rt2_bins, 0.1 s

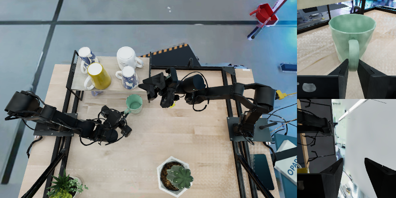R 97 35 360, -16 88 46, 3 -46 89, 35. L 63 136 74, 70 -57 -43, -64 -77 -2, 13. Camera -171 5 899, 36 2 -93, 3 -100 -1

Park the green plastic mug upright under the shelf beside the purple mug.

0 128 128 128 128 128 128 141 138 128 128 127 128 140 255
